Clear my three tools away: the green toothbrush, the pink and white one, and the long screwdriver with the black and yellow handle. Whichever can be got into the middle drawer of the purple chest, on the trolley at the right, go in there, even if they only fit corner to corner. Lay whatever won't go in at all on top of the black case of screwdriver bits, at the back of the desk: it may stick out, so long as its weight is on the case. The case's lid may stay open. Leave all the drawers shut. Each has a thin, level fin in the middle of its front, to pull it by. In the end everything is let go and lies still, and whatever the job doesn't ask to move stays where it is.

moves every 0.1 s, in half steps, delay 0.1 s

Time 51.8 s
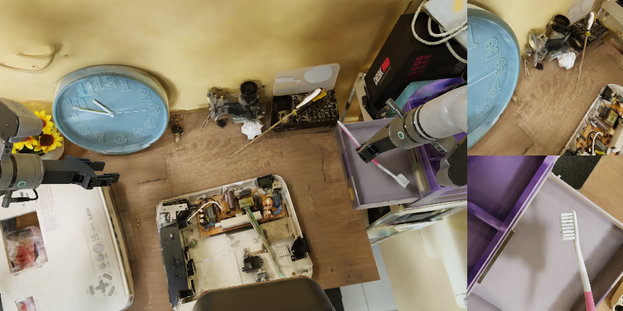C569 R563682323482597518427498432007e613612271 L439678310555580525573468440043e398640245

R510498503
hold
hold
hold
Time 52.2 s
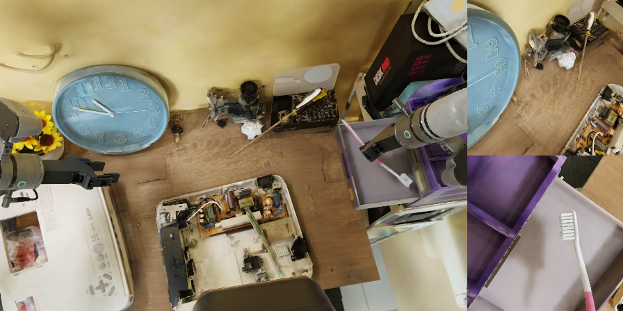C569 R564682323481597518426498433007e615613270 L439678310555580525573468440043e398640245

R502528500502498502494
R506558503
R516566497
R520552500
R536534503
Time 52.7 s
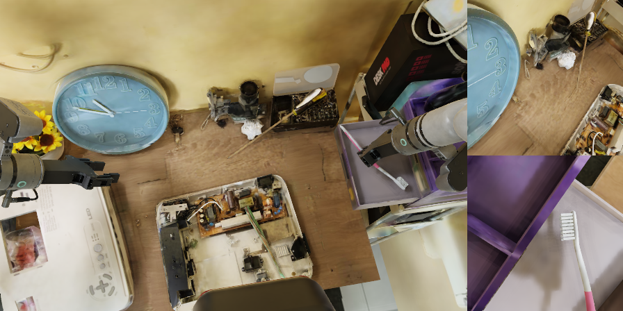C569 R567692324480596519427498432007e616617268 L439678310555580525573468440043e398640245

R544520504496502498494
R530510503
R516514499493500493494
R512520499489500489494
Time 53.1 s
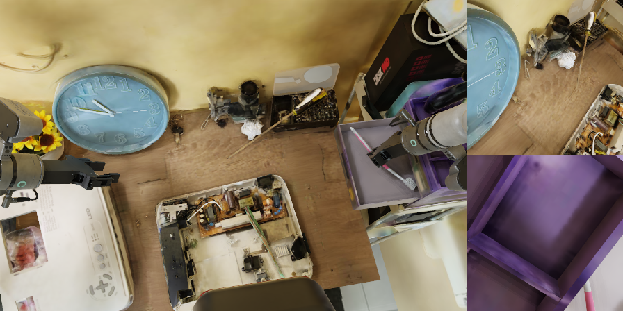C569 R574696324484598514426498432007e615619269 L439678310555580525573468440043e398640245

R504522500489500487494
R498520500489500487494
R496518502489498489494
R496510502494498495494
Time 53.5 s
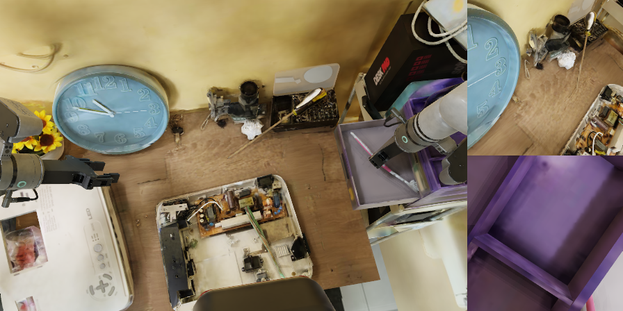C569 R575700324492599507426499433007e611619274 L439678310555580525573468440043e398640245

R496510500496498496494
R500514498493500491494
R498514500491500489494
R496514502493500491494
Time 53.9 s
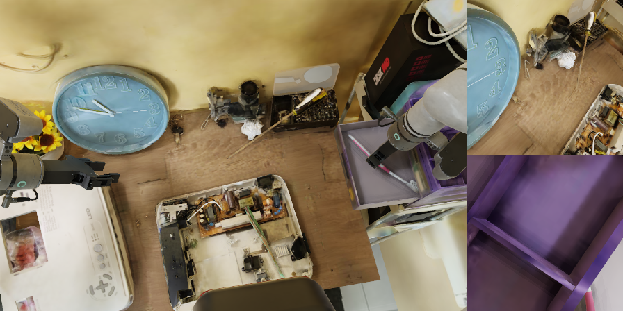C569 R575703324498600502426500433007e607620278 L439678310555580525573468440043e398640245

R496508502496500496514
R498504500498498498511
R500500498498500500508
hold
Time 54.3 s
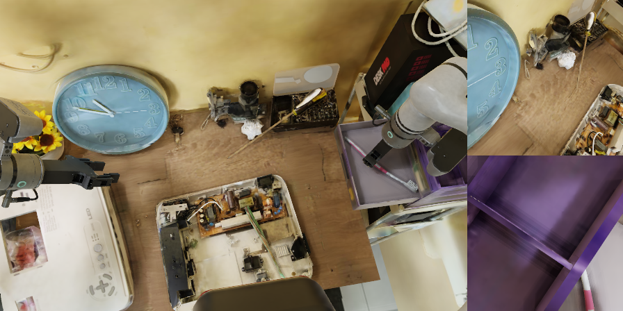C569 R575703324500600501426500433017e605621281 L439678310555580525573468440043e398640245

hold
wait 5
R494462499
R486424499
R464426495496494500500
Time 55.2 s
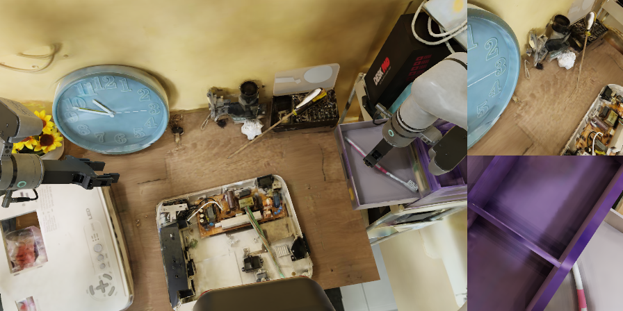C569 R573696323499600500426499433017e603618282 L439678310555580525573468440043e398640245

R445448485490492501500
R432478480486492503500
R430496478486492503500
R428504474486492503500
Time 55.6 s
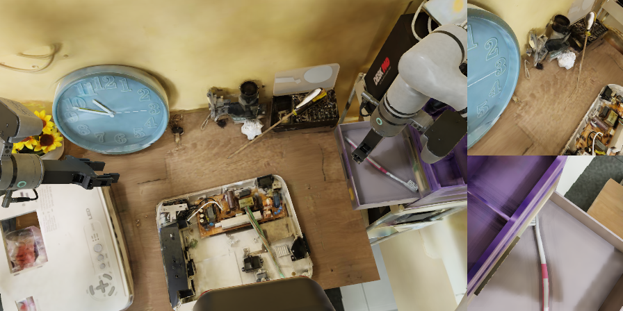C569 R559690319498599490430491429017e595615288 L439678310555580525573468440043e398640245

R455502484492494501500
R457510484494500499500
R447520481494504497500
R436522478494502497500
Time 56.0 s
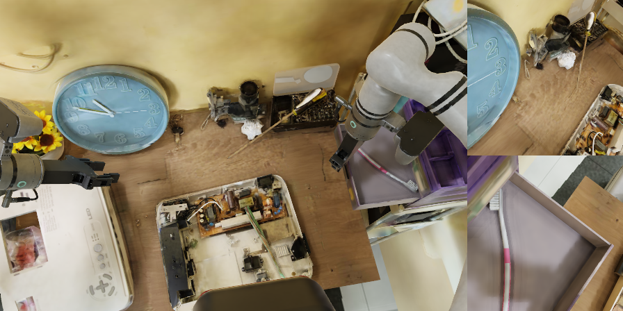C569 R548692315498599485430488430017e587618292 L439678310555580525573468440043e398640245

R437526480496506496500
R437532480501510494500e455534514
R440534479501510494500e455536510
R440536477501508494500
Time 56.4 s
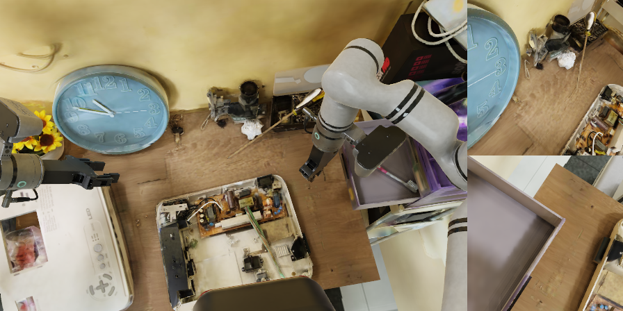C569 R537697312500599484424490435017e579622295 L439678310555580525573468440043e398640245

R440536479501510494500
R438536478501510494500
R463522489500506496500
R461522486502506496506
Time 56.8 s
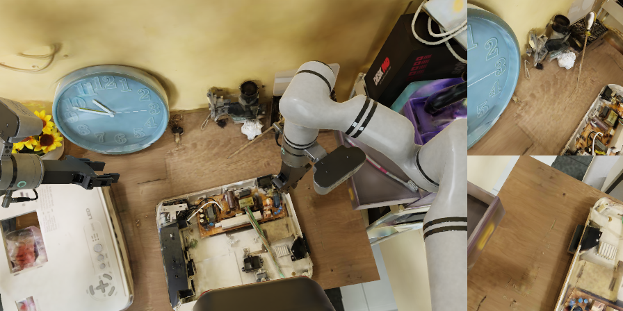C569 R526704308503599484420493440017e569626296 L439678310555580525573468440043e398640245

R451530486503512494506
R442534479500508496500
R463522487500506496500
R469518489500506496500
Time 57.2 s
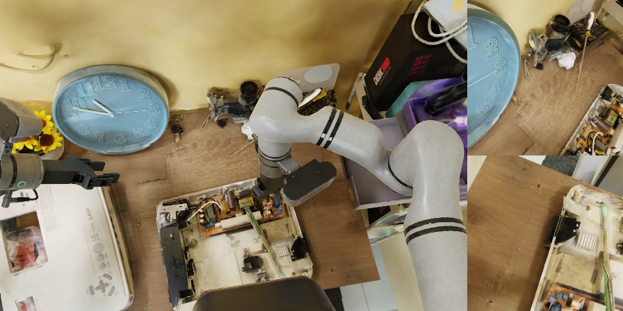C569 R517709304506599484415497448022e560629296 L439678310555580525573468440043e398640245

R471518491502506496500
R471518489502504498500
R478514494500504498500
R482512496
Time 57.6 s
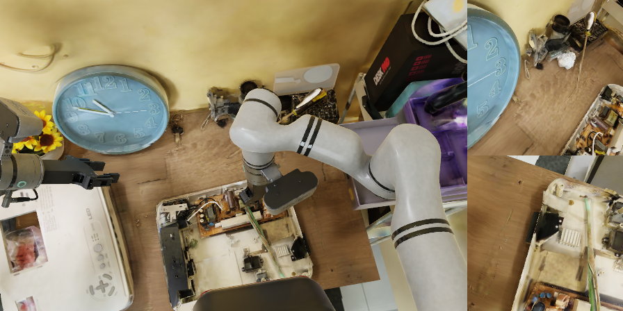C569 R512712303507599485413498450022e555630295 L439678310555580525573468440043e398640245

R484510497502502498500
R486508497502504498500
R488508497
R488508497500502498500
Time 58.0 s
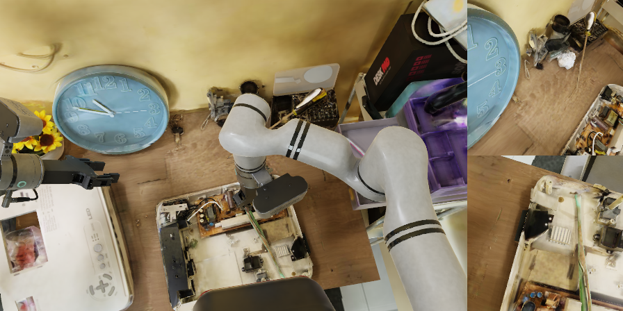C569 R509714302508599485412499452022e551631294 L439678310555580525573468440043e398640245

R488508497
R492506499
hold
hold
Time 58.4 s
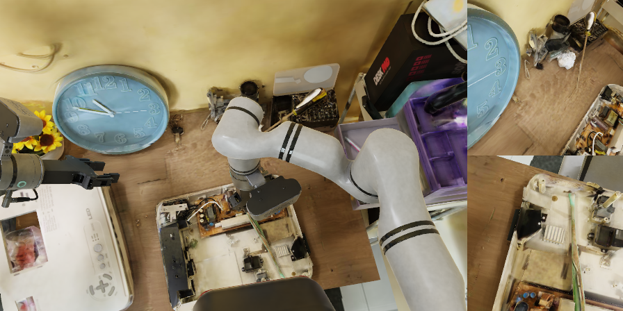C569 R508715301508598485412500453022e550632294 L439678310555580525573468440043e398640245

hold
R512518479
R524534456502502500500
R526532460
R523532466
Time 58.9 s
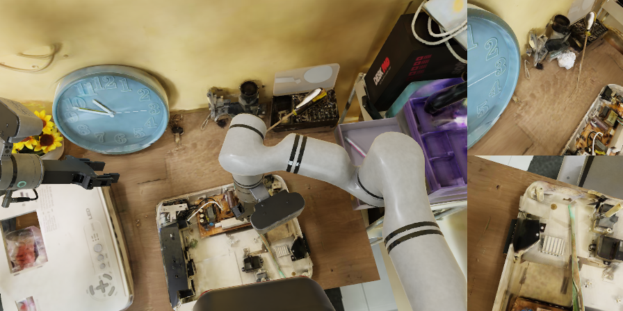C569 R511719295508599485412500453022e554636293 L439678310555580525573468440043e398640245

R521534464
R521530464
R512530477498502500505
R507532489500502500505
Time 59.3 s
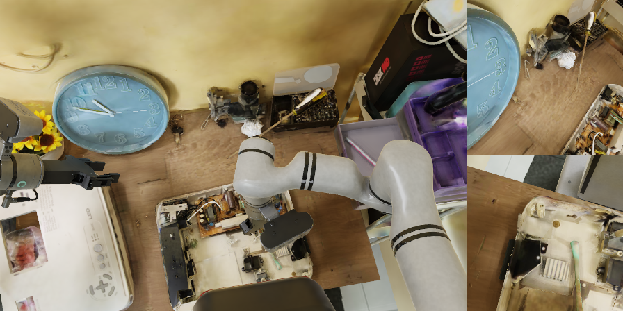C569 R514727289508599486411500454025e559641292 L439678310555580525573468440043e398640245

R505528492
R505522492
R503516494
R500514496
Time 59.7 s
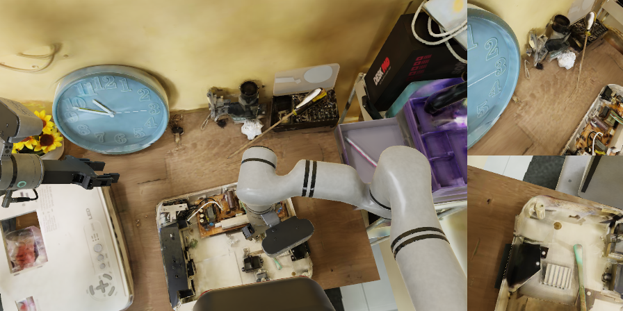C569 R515730288508599486411500454027e560643291 L439678310555580525573468440043e398640245

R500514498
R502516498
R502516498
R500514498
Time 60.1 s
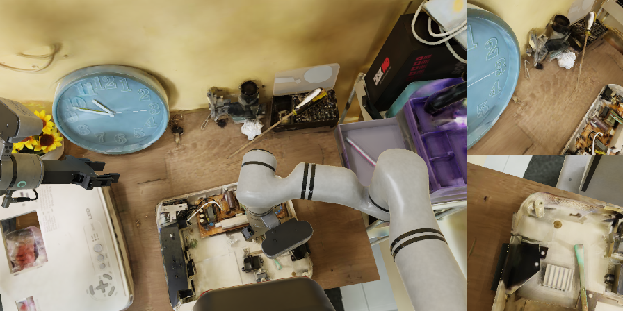C569 R515733288508599486411500454027e559644290 L439678310555580525573468440043e398640245

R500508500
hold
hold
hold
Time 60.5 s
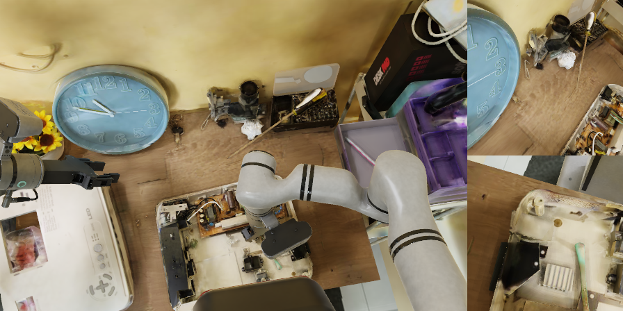C569 R515734288508599486411500454025e559645290 L439678310555580525573468440043e398640245

R504502500498500500491
R506502501498500500491
R504500500500500500476
R502500500500500500481
R502500502500500500492
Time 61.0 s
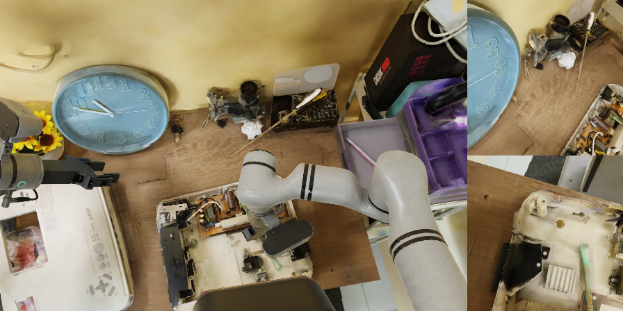C569 R515734288508599485412500453007e560645290 L439678310555580525573468440043e398640245

R502500502500502500493
R500500500500502500493
R500500500500500500493
hold
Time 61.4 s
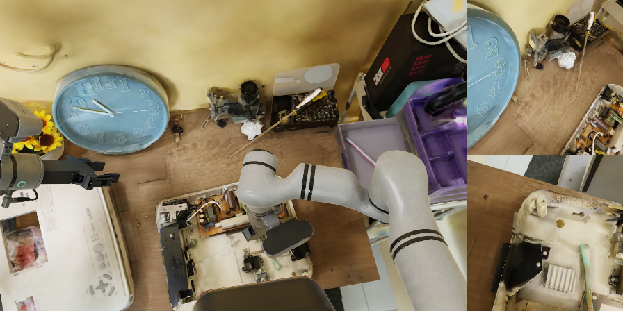C569 R515734288508599485411500454007e560644290 L439678310555580525573468440043e398640245

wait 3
R502466500
R502434502
R515422511502500498493
R529426517503500494493
R550428529503500490493
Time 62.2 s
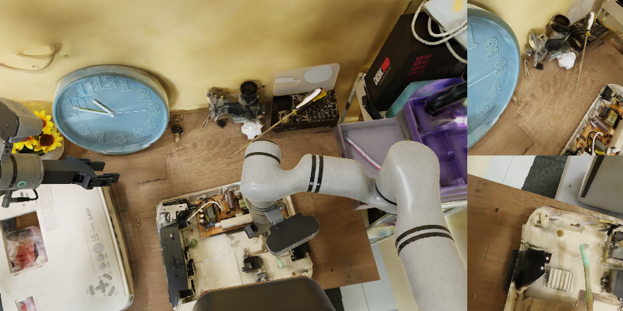C569 R518720288509598485411502454007e562638293 L439678310555580525573468440043e398640245

R561430536503498488493
R571430538503498488493
R569430536503500488493
R571432538503500488493
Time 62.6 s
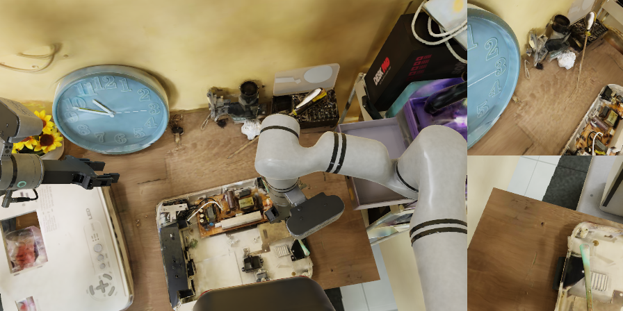C569 R531706295518598487412509453007e568629295 L439678310555580525573468440043e398640245

R569432538503498488493
R571436540503494492493
R573442541502492498493
R569454540500490502493
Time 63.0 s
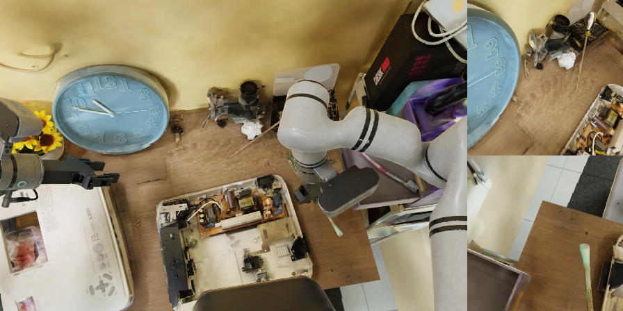C569 R545694303523597489416514448007e575620296 L439678310555580525573468440043e398640245

R565464536500488504493e555456487
R553472531500490504493e550458484
R553474533499488508493
R553476535499486512493
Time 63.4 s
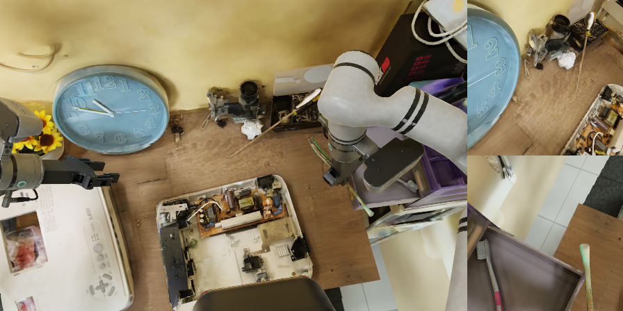C569 R556688310520598490422509438007e585613293 L439678310555580525573468440043e398640245

R553478533499488510493
R534488519501494506493
R527490514501496506493
R527490516499492506493
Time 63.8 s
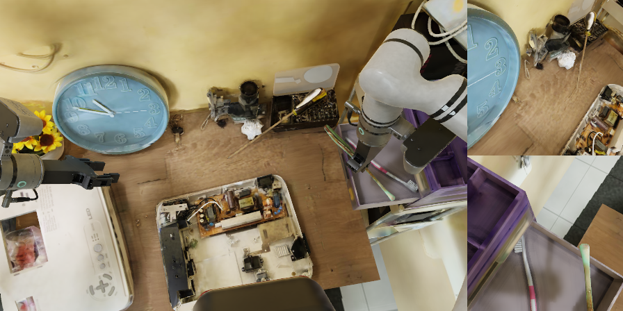C569 R564685315515599491427505431007e592611290 L439678310555580525573468440043e398640245

R527490516500494504493
R519492512500496504493
R517492510500496504493
R515494509e509484493
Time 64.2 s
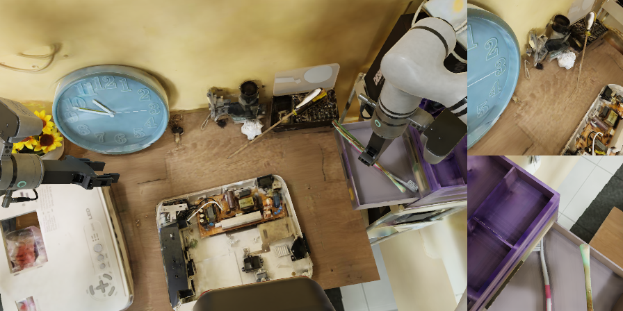C569 R569683317512599491431502428007e595609288 L439678310555580525573468440043e398640245

R513494509500498502493e507484495
R509492509500496504493
R509494509
R509496507500498502493
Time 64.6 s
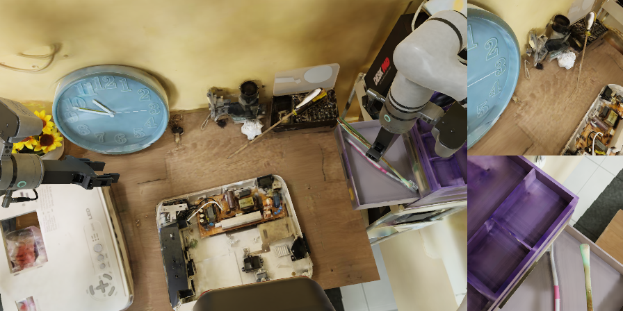C569 R571682319510599491432500426007e596607287 L439678310555580525573468440043e398640245

R506496503
R504498500
hold
hold
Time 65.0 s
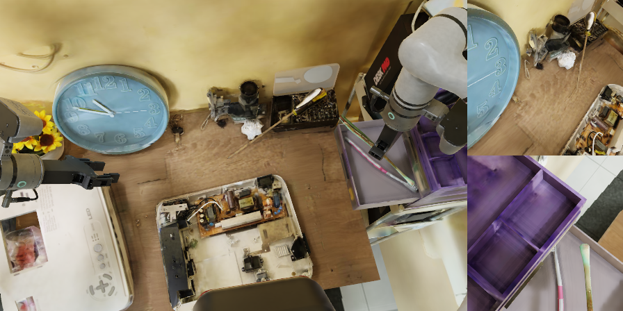C569 R571683319510599492433500425007e598609286 L439678310555580525573468440043e398640245

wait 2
R502528498504498502493
R504558498506498505493
R518560498504498504493
R526550498
R536530501
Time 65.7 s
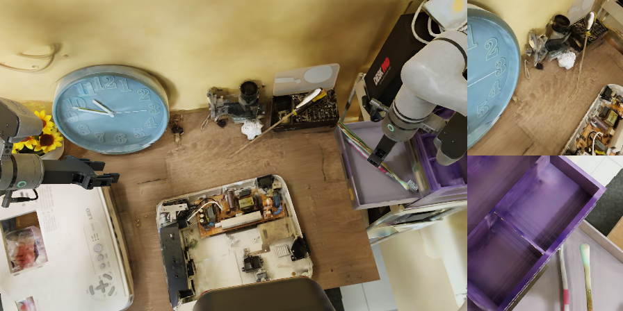C569 R574692320507600495435501424007e601612284 L439678310555580525573468440043e398640245

R536516501498500498493
R534508503498502496493
R522510502493502491493
R514514501489500489493
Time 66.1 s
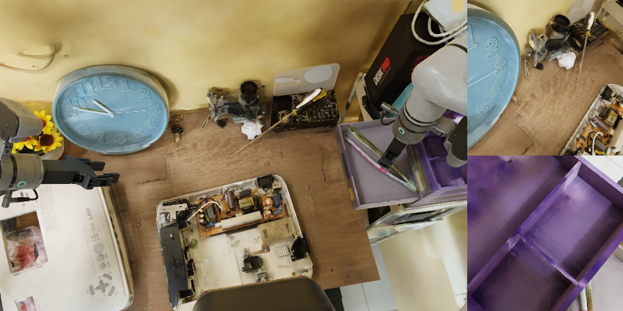C569 R582695320512599491434501425007e600614284 L439678310555580525573468440043e398640245

R500514500489498489493
R498514500489500487493
R496512500491500489493
R496512500489498489493
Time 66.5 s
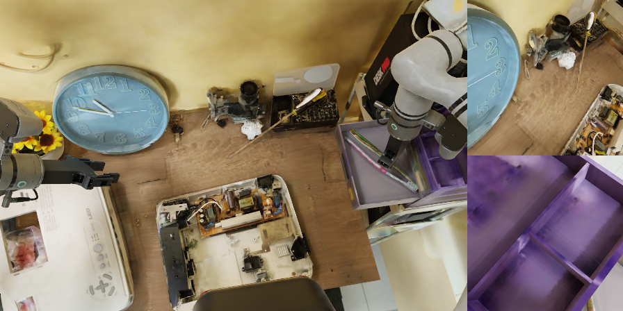C569 R582698320520597483434500425007e593616289 L439678310555580525573468440043e398640245

R500512500487498487493
R496512500489498489493
R494506499495498493514
R496502500498500498511
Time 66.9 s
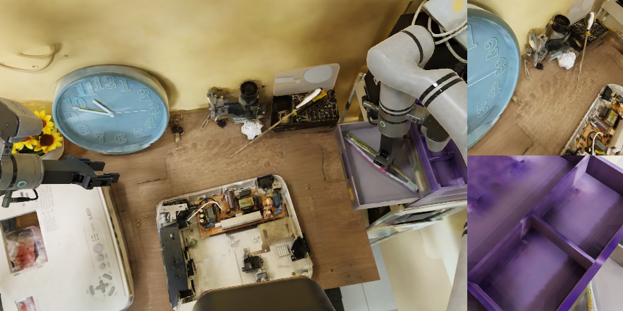C569 R582700320525594478435500424009e587618292 L439678310555580525573468440043e398640245

R498500500500500500508
hold
hold
hold
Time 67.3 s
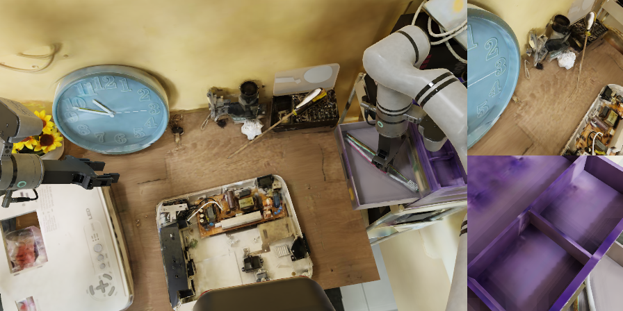C569 R582700320526594478435500424017e586618293 L439678310555580525573468440043e398640245

hold
hold
hold
hold
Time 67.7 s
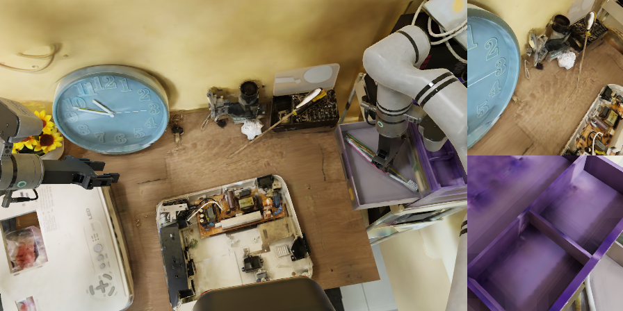C569 R582700320526594478435500424017e586616293 L439678310555580525573468440043e398640245

R496462500
R490426499
R466428499505494494500
R448448493509490489500
R435476488509484487500
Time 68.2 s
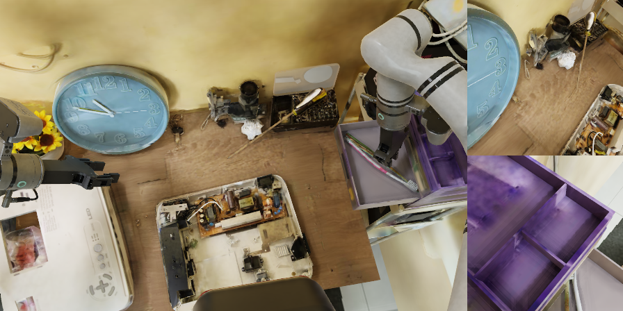C569 R575687318532593482437507423017e582612294 L439678310555580525573468440043e398640245

R431496488510480483500
R435506488507480485500
R435514490508480483500
R436522492510480479500e415502512
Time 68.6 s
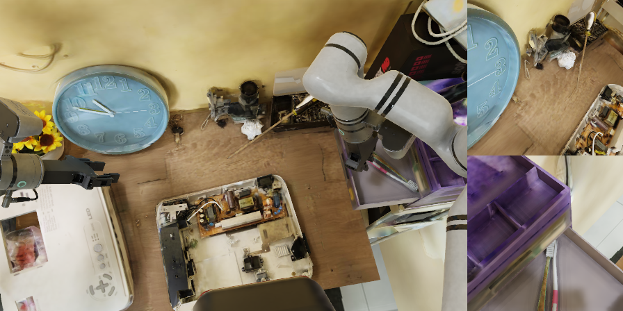C569 R562688316545589493448520417017e571612296 L439678310555580525573468440043e398640245

R448520495505482486500e433496506
R459532504505482486500
R467552509506482480500
R463558507504480482500
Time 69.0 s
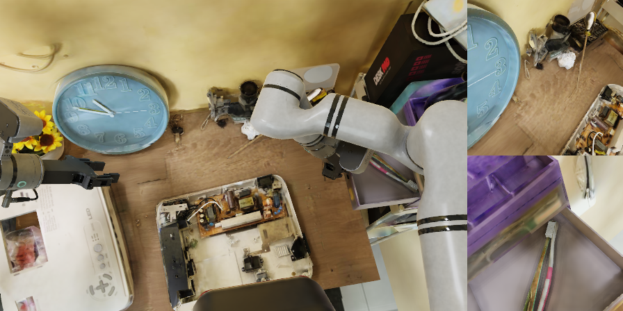C569 R556695317555584501459528413017e560615297 L439678310555580525573468440043e398640245

R481550508503484486500
R499548510503488488500
R527530508501494492500
R548514506
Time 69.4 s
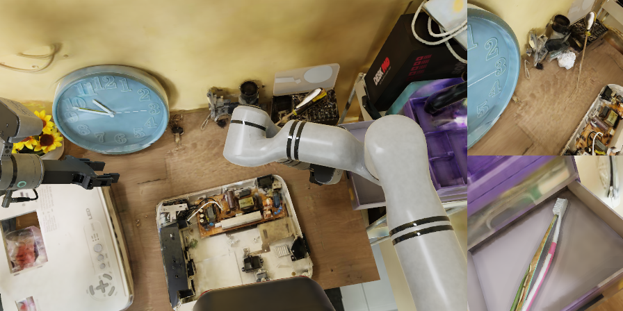C569 R557704319561579508469532410017e555621296 L439678310555580525573468440043e398640245

R565502510
R573500511
R551498509
R551498509
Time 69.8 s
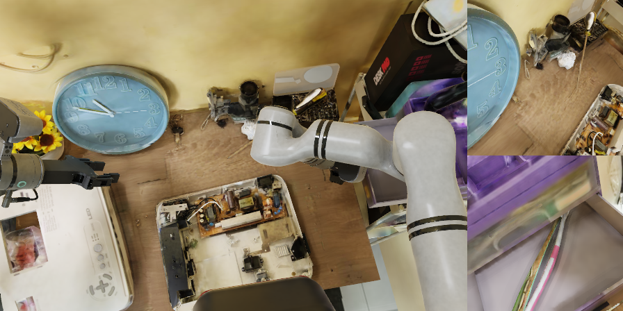C569 R568704320561579507469532411017e563621297 L439678310555580525573468440043e398640245

R561500509
R554498507
R546498506
R542500506
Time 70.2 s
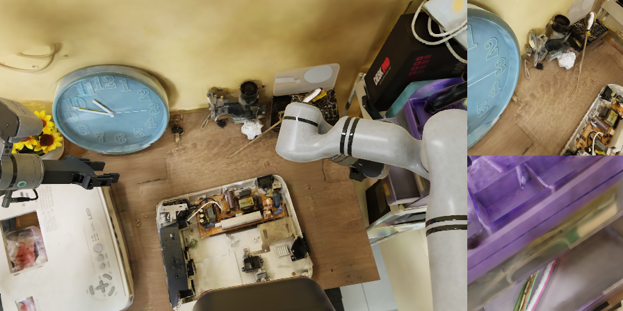C569 R578704322561579508469532410017e572620296 L439678310555580525573468440043e398640245

R546498506
R534498505
R530500505
R524500504
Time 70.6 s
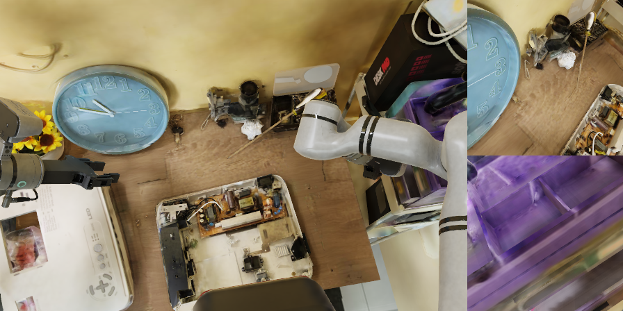C569 R585704322561579508469532411017e577619295 L439678310555580525573468440043e398640245

R520500504
R518500504
R514498501
R514498501
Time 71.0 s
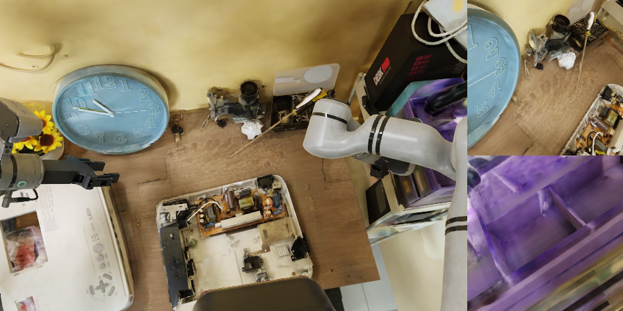C569 R587704323561579508469532411017e579618295 L439678310555580525573468440043e398640245

R514500503
R516500503
R510500501
R508498501
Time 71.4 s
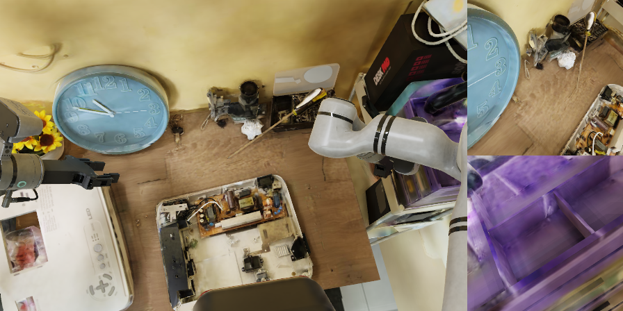C569 R589704323561579508469532410017e581618294 L439678310555580525573468440043e398640245

R506498501
R506498501
R506498501
R506498501
R506498501
R504498500
hold
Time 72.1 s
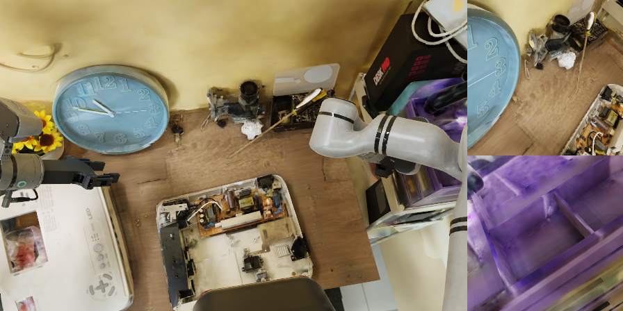C569 R589703323562578507469533411018e580617295 L439678310555580525573468440043e398640245

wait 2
R480482496500500500505
R458464494500500500505
R440458497500498502512
R436460494500496504510
R436460494500498504515
